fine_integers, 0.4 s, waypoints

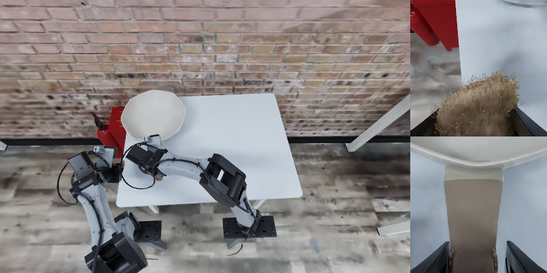R 290 140 91, 61 10 -79, 19 -98 2, 44. L 227 301 125, 61 -5 -79, -8 -100 1, 49. Camera -127 -39 950, 51 -3 -86, -4 -100 1
28963,14034,9122,-29135,-2884,-10120,4448,22746,30070,12538,29404,-1160,10076,4923

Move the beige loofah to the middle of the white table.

28847,14118,9042,-29109,-2935,-9982,8833,22751,30053,12541,29384,-1167,10083,3467
